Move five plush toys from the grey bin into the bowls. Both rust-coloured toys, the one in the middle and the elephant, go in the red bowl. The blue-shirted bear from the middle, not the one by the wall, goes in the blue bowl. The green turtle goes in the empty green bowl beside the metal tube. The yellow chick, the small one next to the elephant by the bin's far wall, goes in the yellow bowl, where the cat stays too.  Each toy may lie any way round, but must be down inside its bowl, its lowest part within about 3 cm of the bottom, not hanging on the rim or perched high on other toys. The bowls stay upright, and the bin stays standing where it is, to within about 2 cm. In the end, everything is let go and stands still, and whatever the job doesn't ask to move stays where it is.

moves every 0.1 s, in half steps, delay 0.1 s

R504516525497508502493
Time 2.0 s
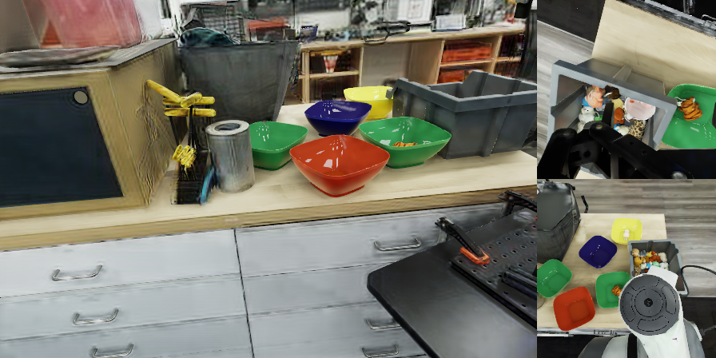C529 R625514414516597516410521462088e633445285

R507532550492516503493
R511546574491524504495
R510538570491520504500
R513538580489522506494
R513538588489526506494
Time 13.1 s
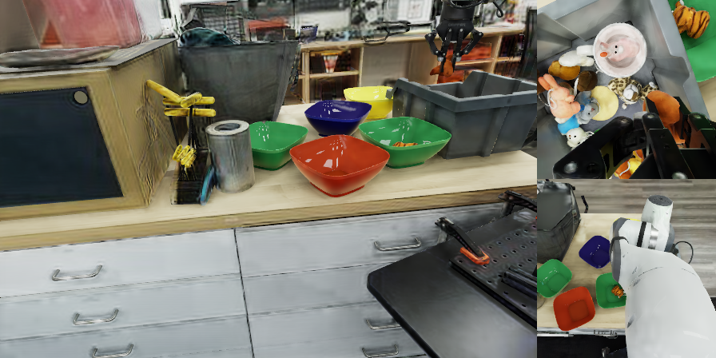C529 R615549467494599487404498526020e616436364

R432500453506474501490
R433500448508472501490
R433502445510470503490
R427504440511468504490
R440504447510472503490
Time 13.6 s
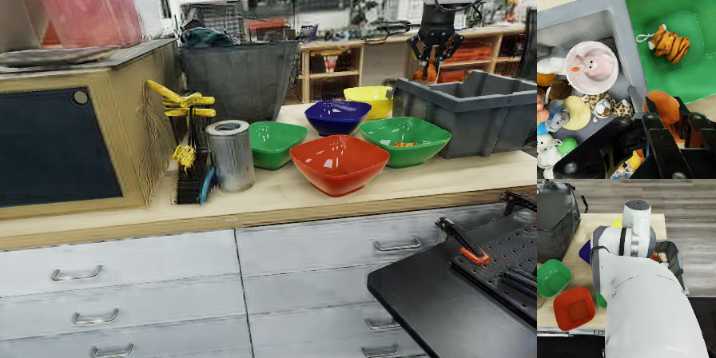C529 R600550460496599486401498511019e614435360

R437506447511472502490
R436508445512470503490
R428512441512468503490
R441510449511472504490
R441512449510472503490
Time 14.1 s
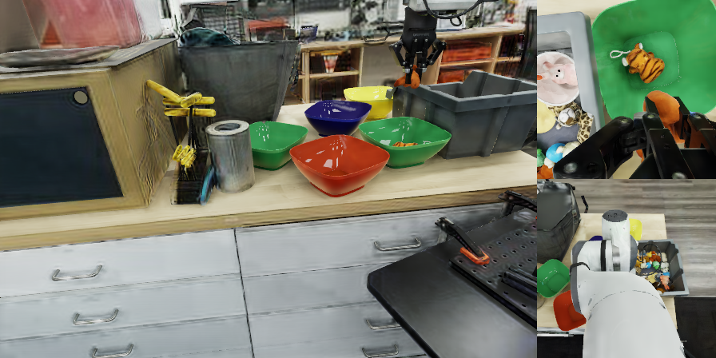C529 R586552452498599488400497495019e613433356

R440514447510470503490
R433516445511468504490
R444514452510472503490
R444514452510472503490
R441514452512470503490
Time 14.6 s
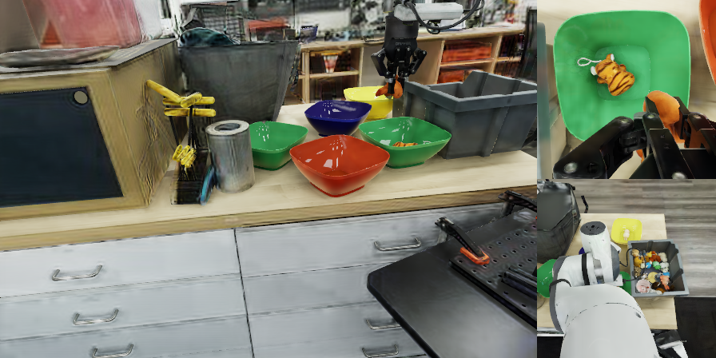C529 R573555445499599489402497479019e611433353

R433518448512468503490
R445514454511474504490
R444514452510472503490
R442514453510470503490
R435516451511468504490
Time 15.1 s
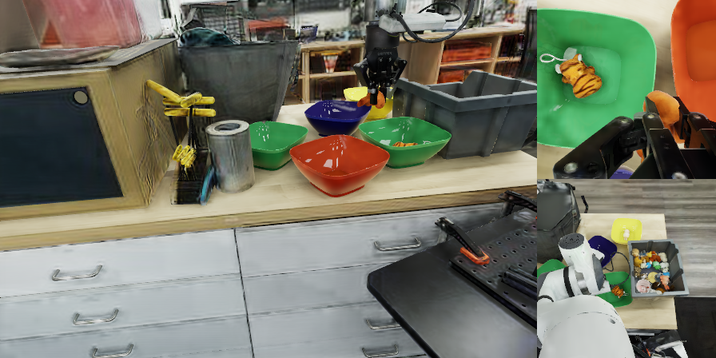C529 R560559438500600492407497464019e608433352

R447514457511472504490
R445518457510472503490
R443522458510470503490
R433526455510468503490
R444524462508472504490
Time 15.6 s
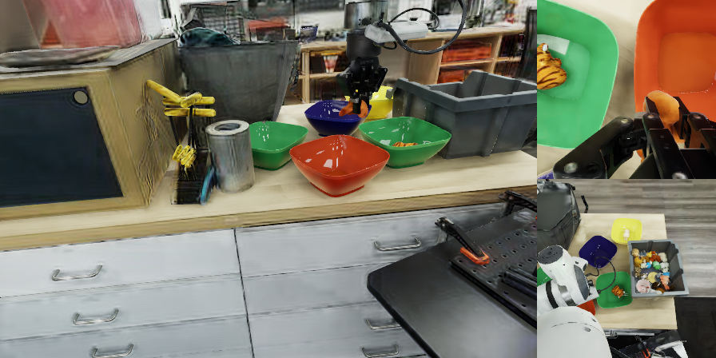C529 R547561430501600495414498449019e606433351

R445538464508470504490
R448550467508466504490
R444560465508462504490
R458550474507472502490
R467560480505482504490
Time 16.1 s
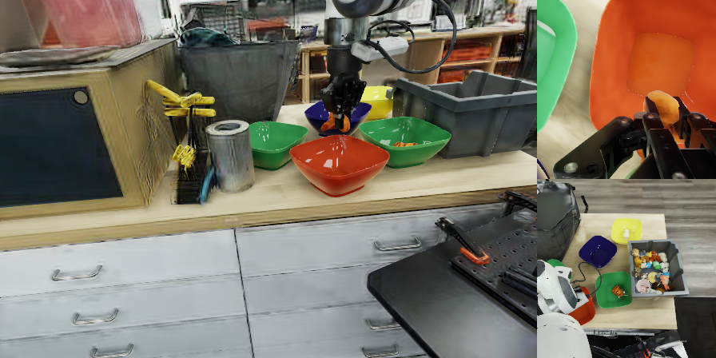C529 R536568423501600498425499434019e601434353

R475572486505490504490
R476584488504494505490
R480576487504496505490
R484572489
R491562494
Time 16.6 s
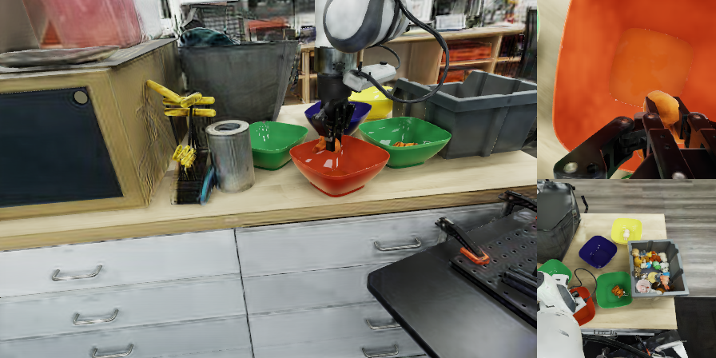C529 R532581421501600498428499431019e596438360

R495552496
R496544498
R497536500
R497530502
R497524502
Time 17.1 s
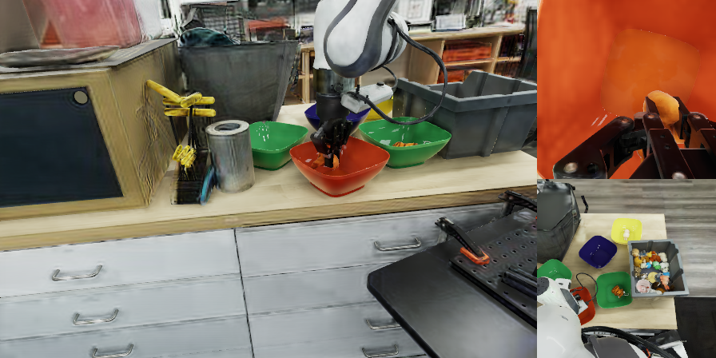C529 R532590420501600498428499431019e592442365

R497522502
R495520504
R495520504
R495518504
R495512504504500502526
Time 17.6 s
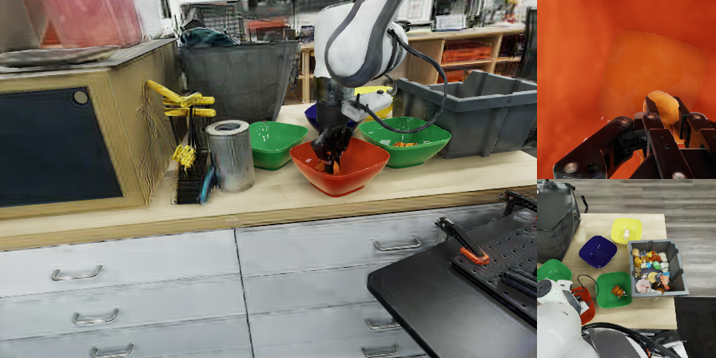C529 R532593420501600498428499431019e590443367

R494506505504500502526
R494502505502500503526
R495500504504500505518
R497500502502500503509
hold
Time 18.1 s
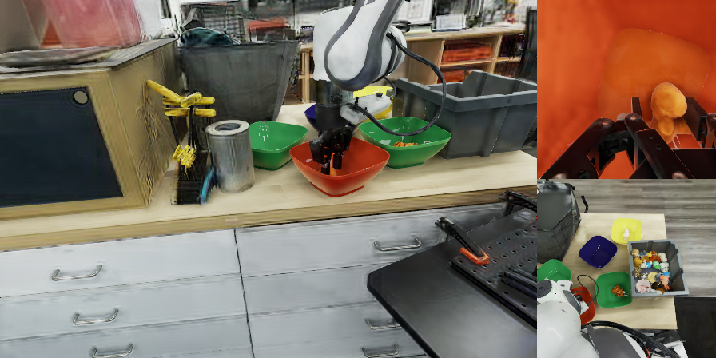C529 R531594420500600499428499431045e590444368

hold
hold
hold
R503500498
R503500498
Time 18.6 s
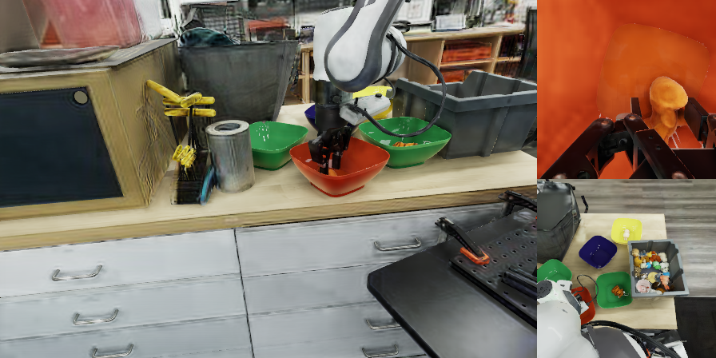C529 R531594420500600499428499431045e590444368

R504500499
hold
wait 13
R503448500
R507400502
R532366519500492500500
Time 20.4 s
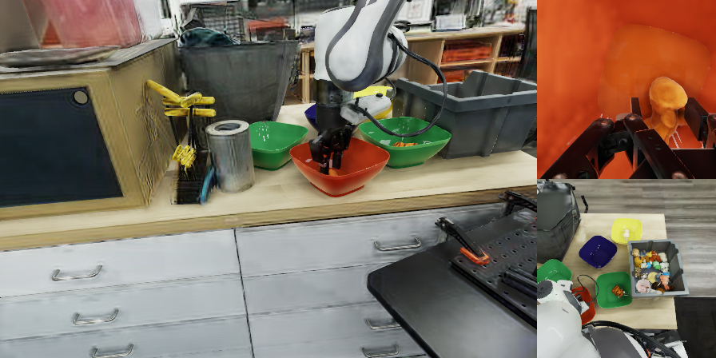C529 R531591421499600500428499431045e592442365

R558348527499482498500
R587358539497472500500
R605374546494466499500
R615394549494462499500
R615408553493460500500
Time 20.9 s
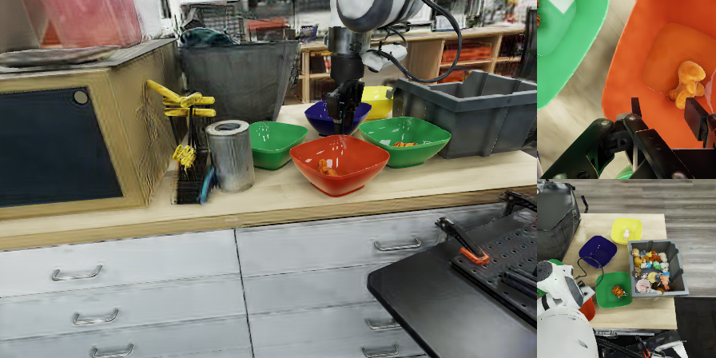C529 R545566433500600503439502420045e603434354

R601430547493464500500
R584446542491468502500
R569456538492470503500
R543468527492476503500
R544474532492478503500
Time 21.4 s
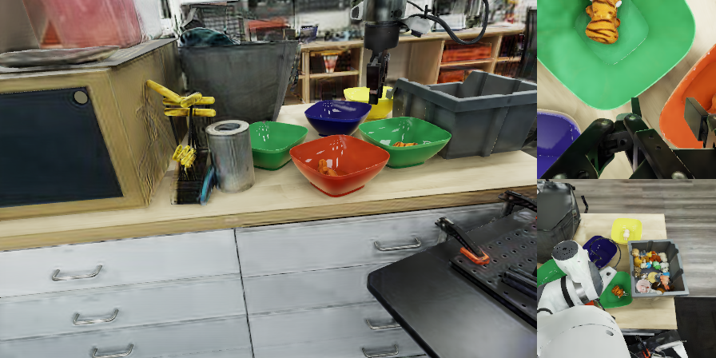C529 R564556443501600503456503410045e610432349

R548476537492476503500
R557476545492474503500
R547480539491480504500
R550484543491480504500
R549490545492478506500
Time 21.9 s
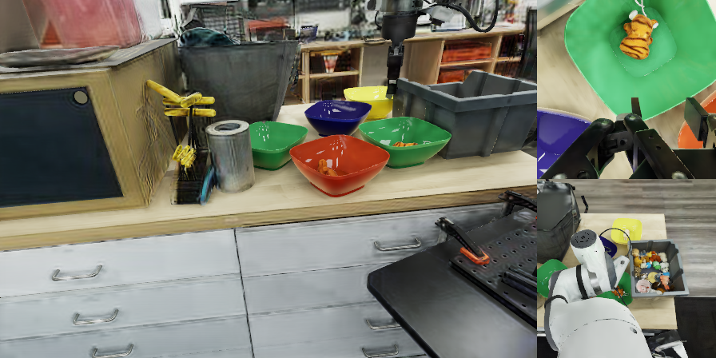C529 R576553450502600503467503406045e612432349

R555494553492476506500
R542500546492480506500
R545502549491480504500
R545504553491478504500
R553504560491474504500
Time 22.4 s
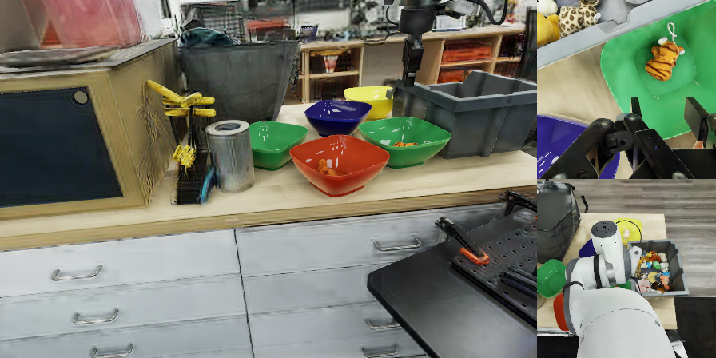C529 R588552458502600503479503402045e614432352

R543504553492480506500
R545506553492480506500
R548506557492478506500
R554504562492474506500
R541504554492480506500
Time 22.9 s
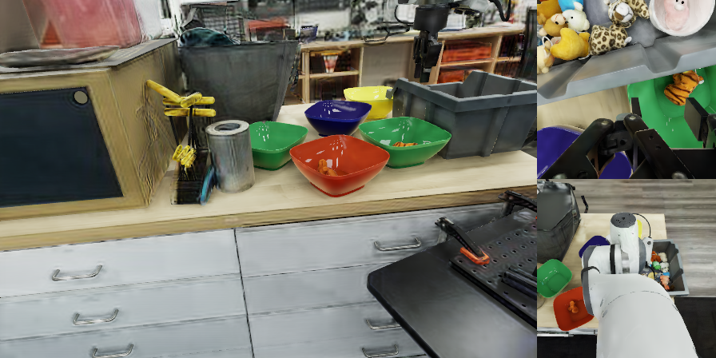C529 R601552467502600502492503400045e615434358

R543506557494480505500
R545506559494478505500
R554506565492474506500
R544506555492478506500
R546510558492478506500
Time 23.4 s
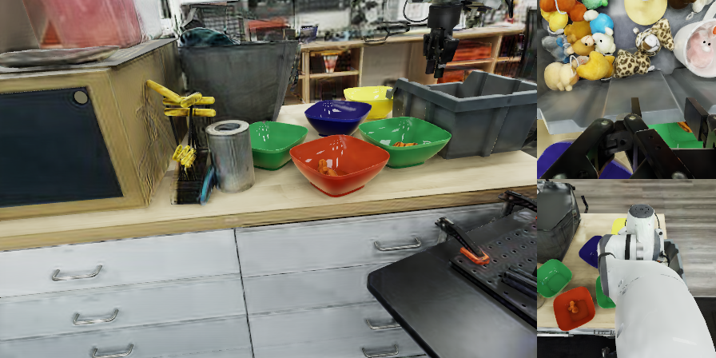C529 R613552475503600502504502400045e617436364

R549512561493476508500
R553516567493472508500
R542514559493478508500
R535536554495482506500
R529556551495482506500
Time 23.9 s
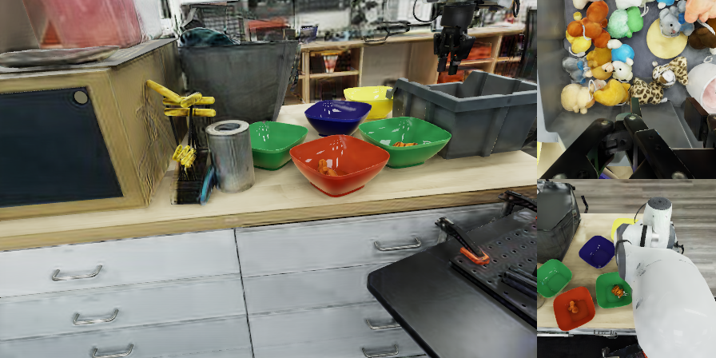C529 R625553483503600502516501401045e619440371

R526572551495482506500
R518564547495486506500
R507566542498490507500
R498560537500494507500
R488556531500496507500
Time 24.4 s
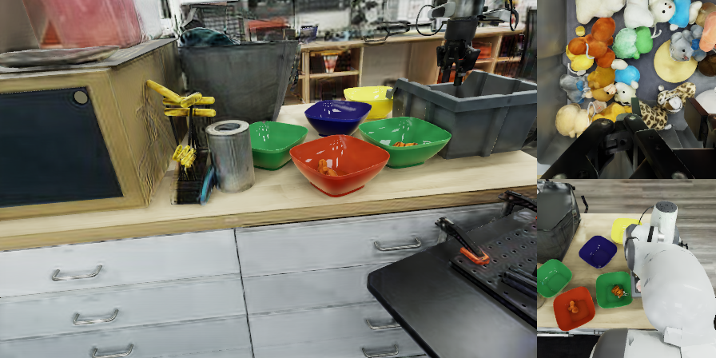C529 R631564487503600499522498403045e620445379

R488550527500496507500
R486544525500496507500
R486538525502496506500
R488532524502498506500
R488530524502498506500
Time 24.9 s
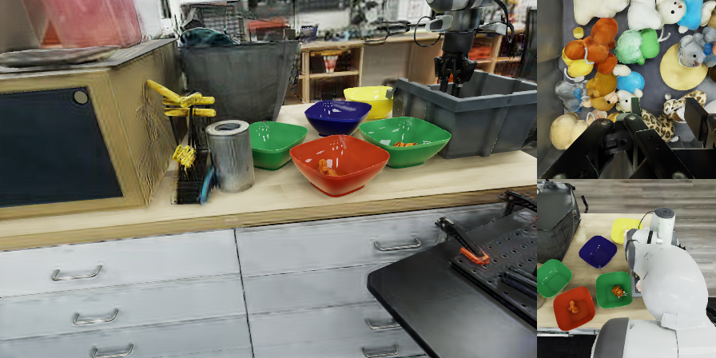C529 R631570487503600499523498403045e620448382

R487530522500498507500
R488530521500498507500
R488526521500498507500
R487522522500498507500
R487516522503496508500
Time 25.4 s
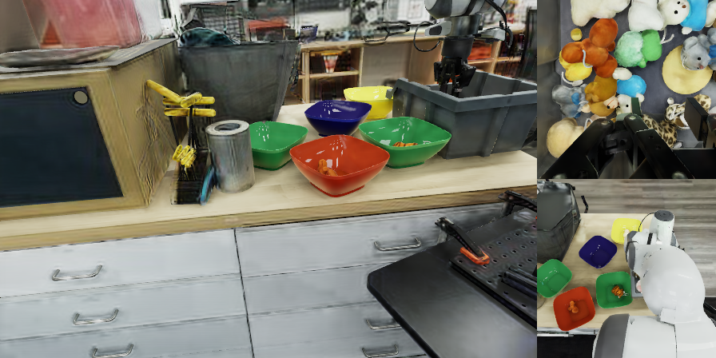C529 R632574487503600498523498403045e620449384

R484512522503496508500
R486510521500498507500
R484512519500498507500
R488510517499498506500
R491510512
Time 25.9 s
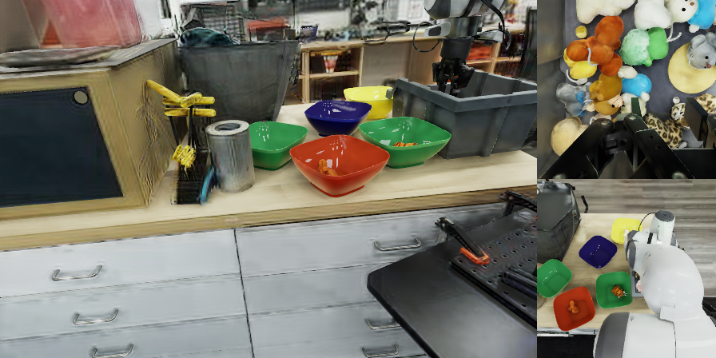C529 R631574489501600499523499403045e620450385

R495506506
hold
R499496498
R499494496
R500494493
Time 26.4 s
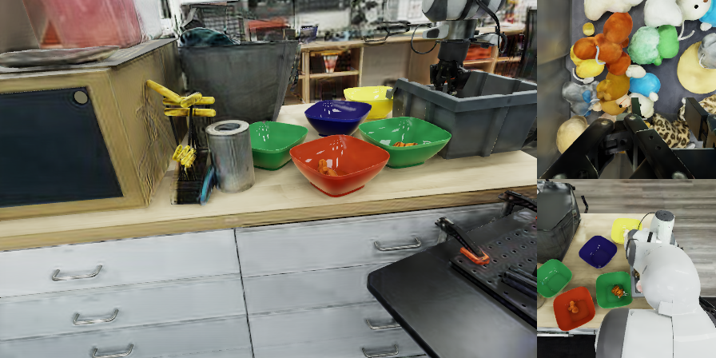C529 R630576491500600500524500403045e620452387

R500496493
R500496493
R500496493
R499496496
R499496496
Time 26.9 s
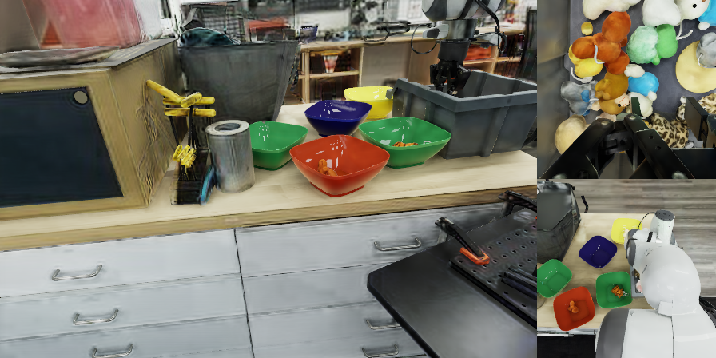C529 R630576491500600499524499403045e620452387

R500496497
R497526500
R495556504
R494570505
R495588506
R497594512
R499584516507500500500
R500574517507500500500
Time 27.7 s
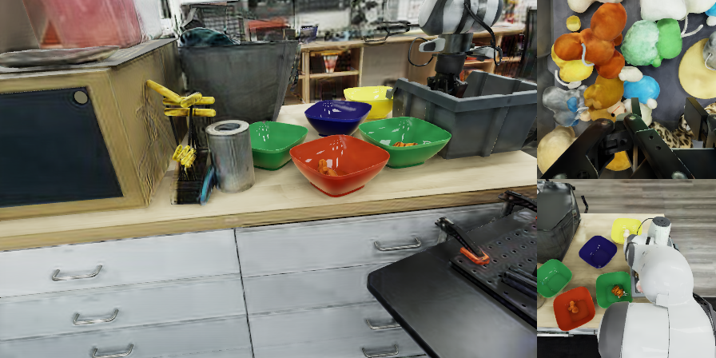C529 R629587489500600497524497403045e620456391

R500556517507500500500
R502544516
R502534516
R501532514
R501528514
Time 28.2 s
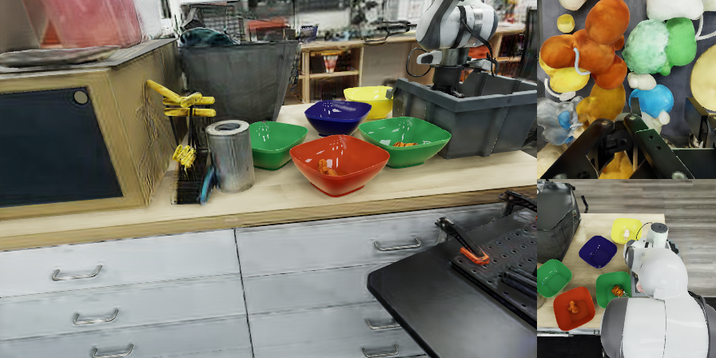C529 R629593489500600497524497403045e620459394

R501526514
R502524516
R502522516
R502520516
R500518517
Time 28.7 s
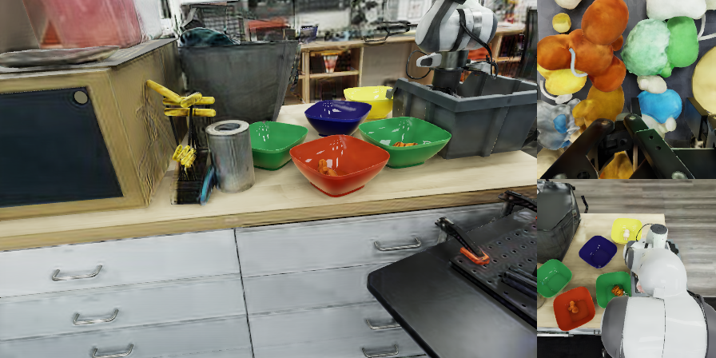C529 R629595489500600497524497403045e620460394

R500518517506502501460
R500518517506502501460
R502516513504502502460
R503512510503500500467
R502510506501500502470
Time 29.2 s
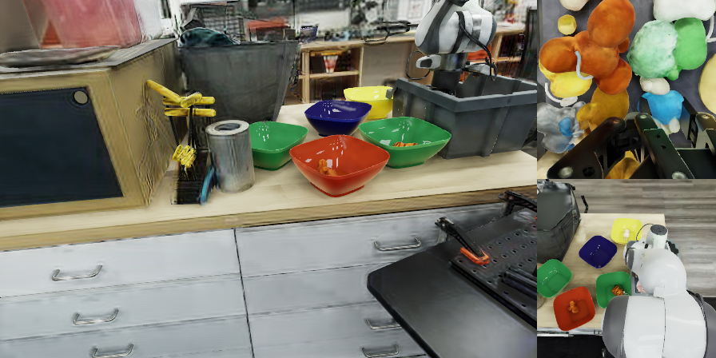C529 R629596491500600499524499403030e620461395

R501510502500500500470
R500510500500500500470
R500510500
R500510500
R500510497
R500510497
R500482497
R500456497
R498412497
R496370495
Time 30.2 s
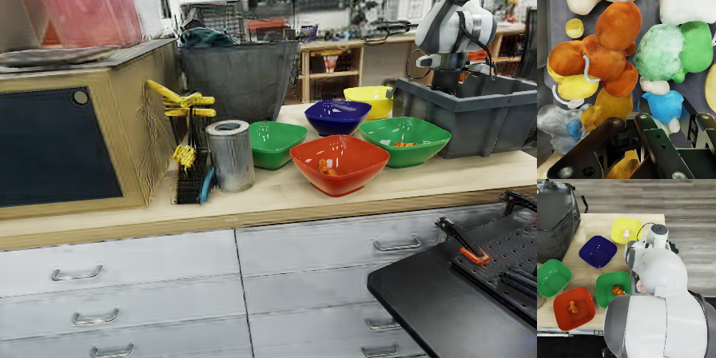C529 R629594493500600501524501403030e620459394

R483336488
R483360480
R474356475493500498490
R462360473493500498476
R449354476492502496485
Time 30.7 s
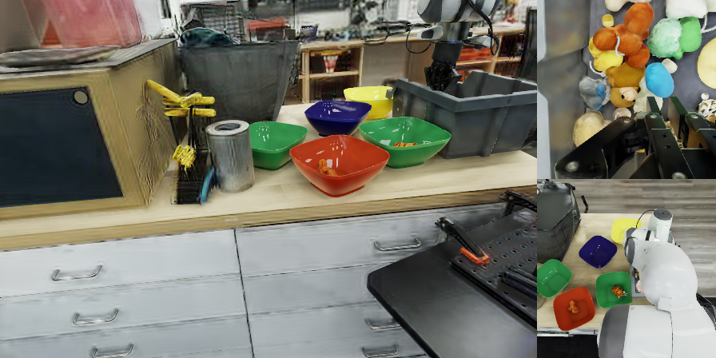C529 R625573496497600502525503403007e620453388

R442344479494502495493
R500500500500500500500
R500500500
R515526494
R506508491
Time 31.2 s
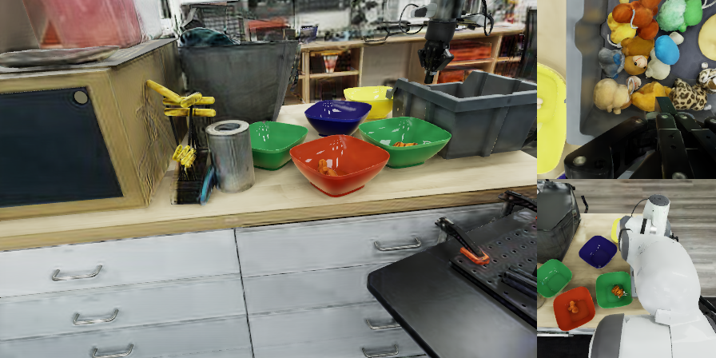C529 R620565497496600502524503403000e619450385

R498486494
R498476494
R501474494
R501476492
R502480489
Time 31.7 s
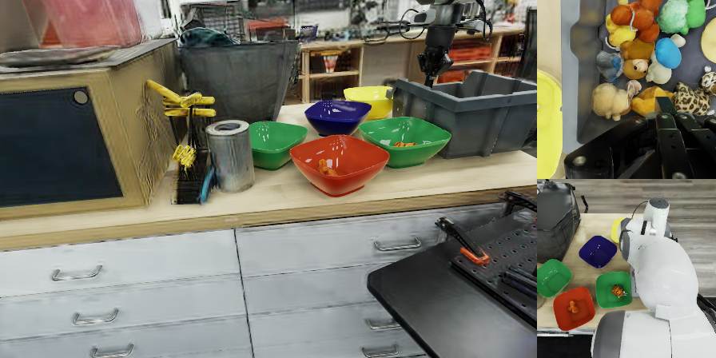C529 R620566498496600503525504403000e619451386

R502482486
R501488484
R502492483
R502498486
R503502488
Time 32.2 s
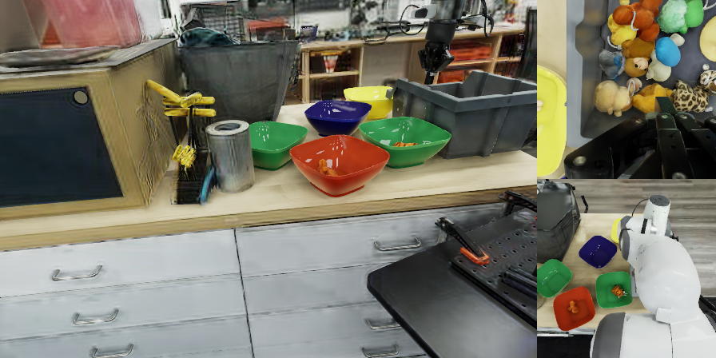C529 R620563498496600503525504403000e619450385

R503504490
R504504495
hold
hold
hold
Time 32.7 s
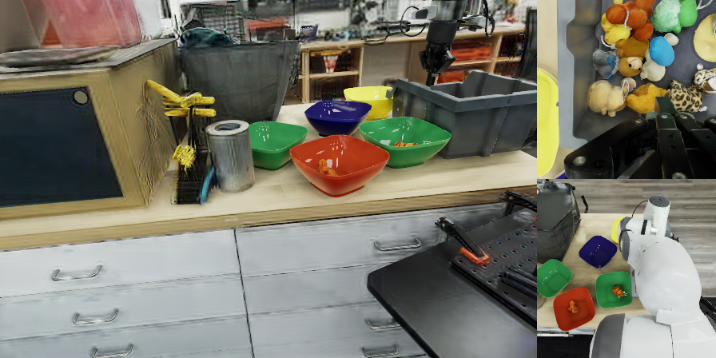C529 R620564496497600502525502403000e619450384

hold
R513518498499494498523
R524534495499490496523
R531546494499486496520
R526540501500488497512
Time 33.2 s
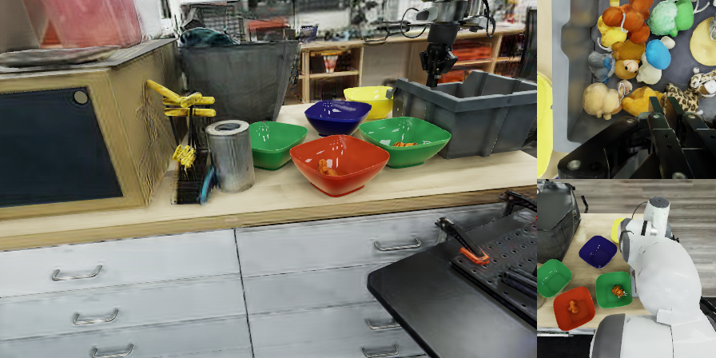C529 R622566494498600500528500404020e619450385

R523540508502488496526
R521540512503488498522
R520538513503488498520
R518538514503490498511
R519534516503492498500
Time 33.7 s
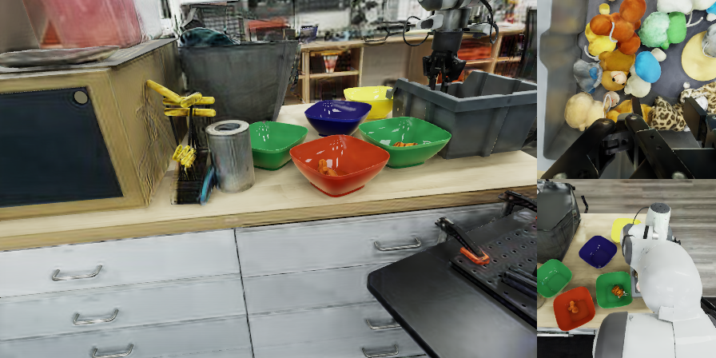C529 R625570492500600499533499406047e620450385

R518534517503492498500
R515532516503492498500
R515532516503490498500
R512528516504492499500
R510524517503494500500
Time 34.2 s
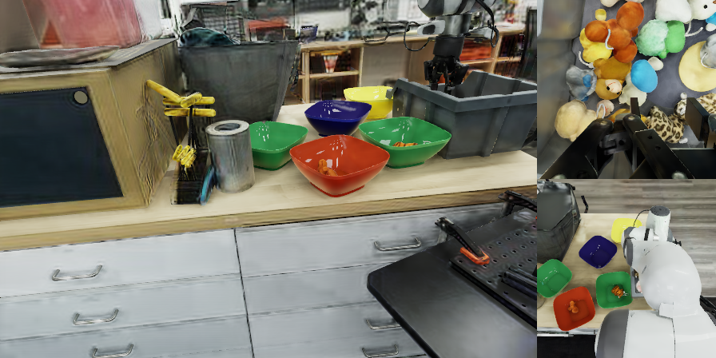C529 R627573492502600498537497407047e620451386

R508520517
R506516518
R504516519
R504516519
R504514519
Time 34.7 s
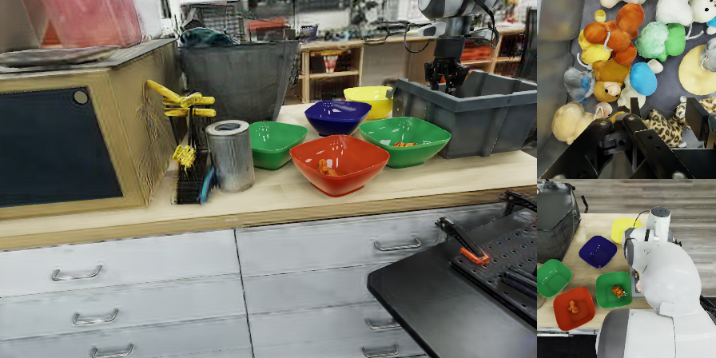C529 R628574492502600498538498407047e621452387

R502510516
R501504514
R498500511
R498498507
R497498502
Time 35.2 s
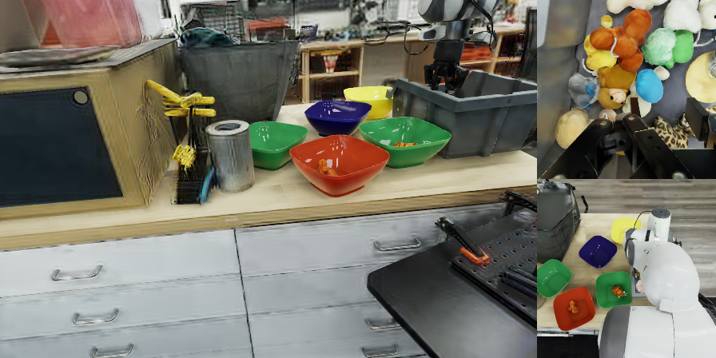C529 R629576494502600500539499408047e621453388

R496498498
R496498495
R496498495
R496498495
R496500495
R496500495
R496498495
R499498496
R499498496
R500528490500502503500
R501558484499502506500
R502572483
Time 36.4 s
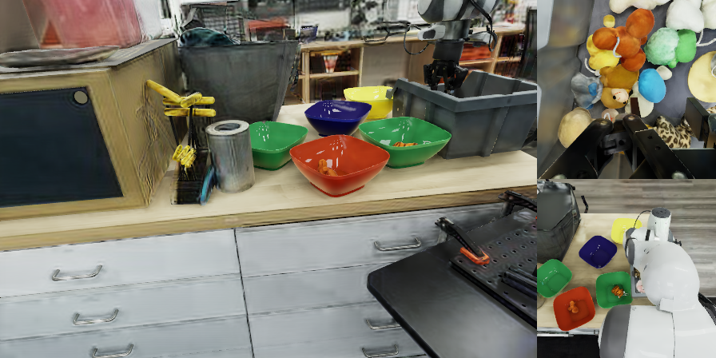C529 R628577493501600499538498407047e621455389

R503582490
R502584496
R498572501
R498562504
R499546506
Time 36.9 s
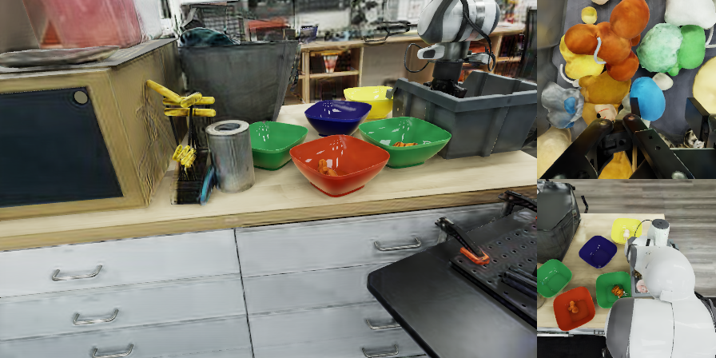C529 R629591491500600498537498407046e622459393

R499534506
R500532503
R500534500
R500532500
R501530502
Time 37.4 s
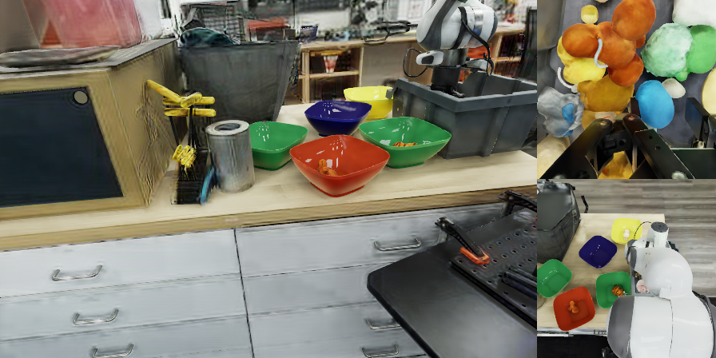C529 R629594492500600498537499407046e622460395

R501524504
R501518504
R499516506
R500512507
R499510508503498500460
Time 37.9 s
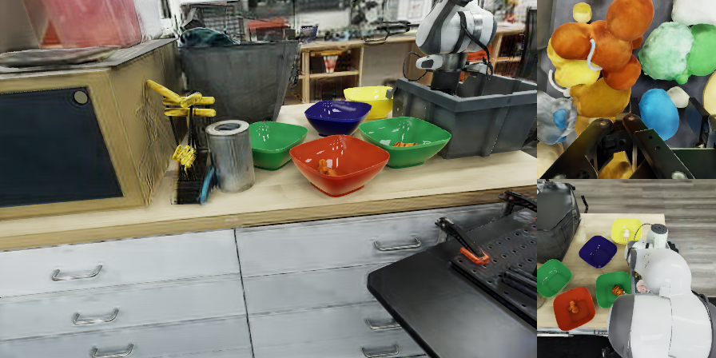C529 R629596491500600498537498407046e622461395

R499510508503498500460
R500508507503498500460
R500506507503500500460
R501506504503500500460
R500506503500500500460
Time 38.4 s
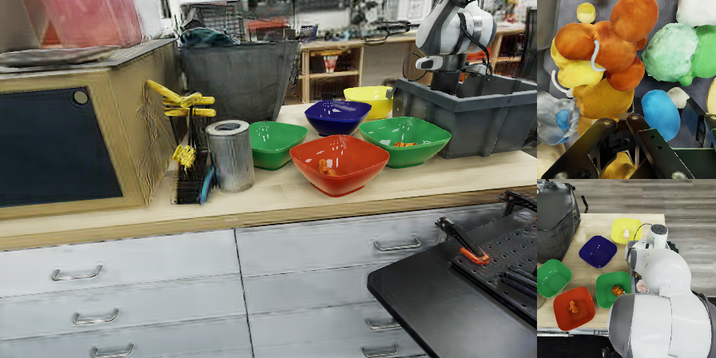C529 R629596492499600499538500407042e622462395

R500506500
R500506500
R500506500
R500506500
R500478500
R500450500
R502406499
R501364494
R490328490
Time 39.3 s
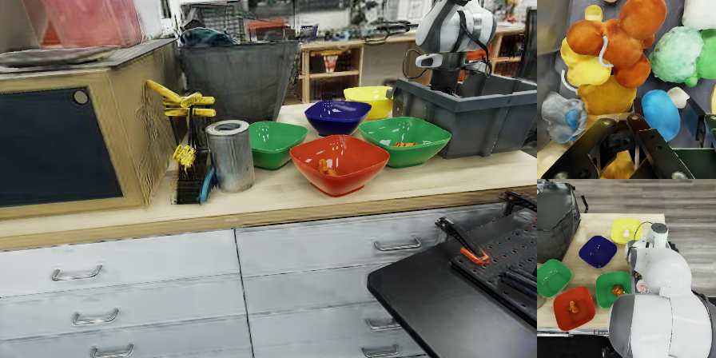C529 R629592494499600501538501407042e622460394

R490354483
R480354477
R468358477
R452352479
R438344484495504496490
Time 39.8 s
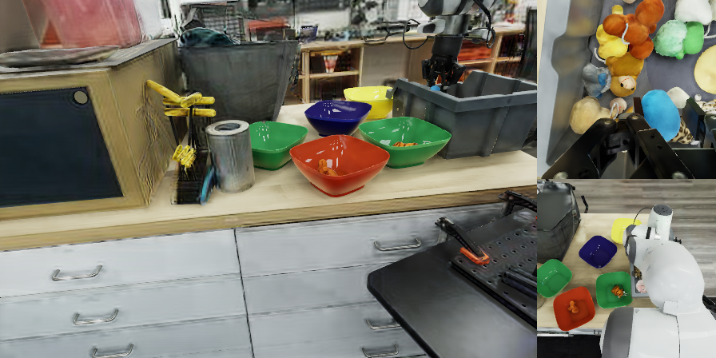C529 R624568496498600501540502408041e621452386

R431340485495504496490
R451380482496504495490
R478420477495504494490
R501458474495506494490
R511476474492506493490
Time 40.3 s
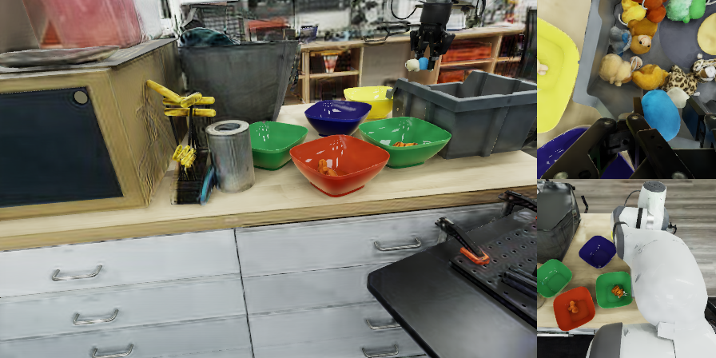C529 R614551497497600502540503409041e619447381

R512480476495506494490
R513478478495506494490
R513478480495504494490
R511478484498502494490
R506484491
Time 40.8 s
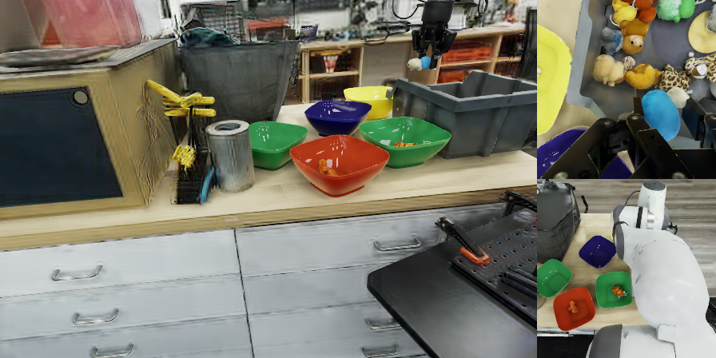C529 R615549495498600499538500408041e619446380

R501492494
R496500495
R498506497
R499508496
R500506497
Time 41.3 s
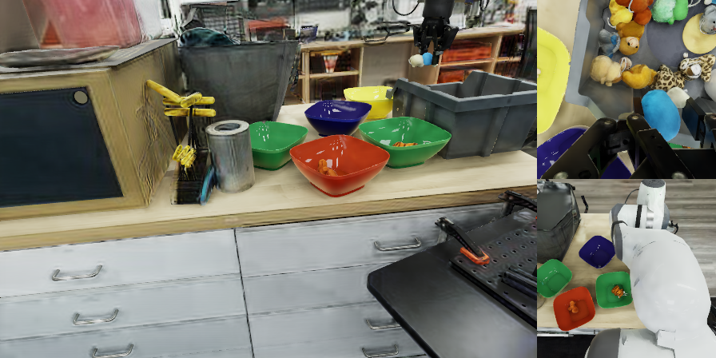C529 R615548494500600499538499408041e618445379

hold
hold
R501498504
R501498504
R501498504
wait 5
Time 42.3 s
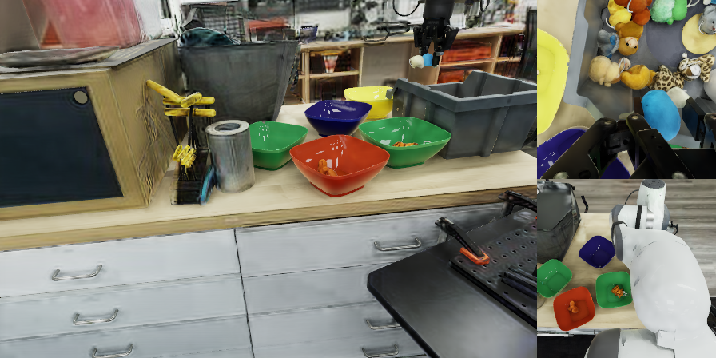C529 R615548494500600499538500407041e618445379

hold
hold
R470502503498510501490
R439504506498522501490
R413506511498530501490
R397512513498534501490
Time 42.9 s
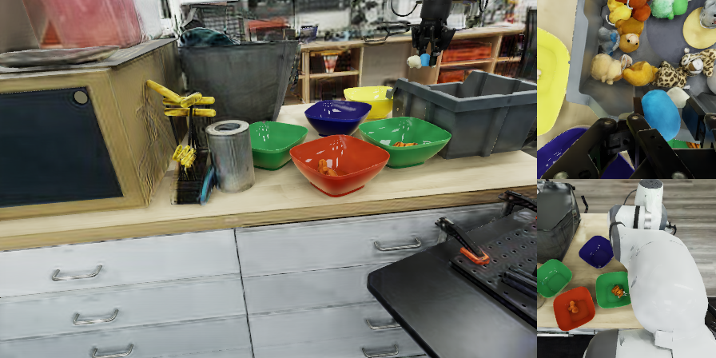C529 R612548494500600500533500406041e617445379

R393518518498536501490
R400524523498538501490
R404532529498538501490
R407538533500540503490
R408540534500538503490
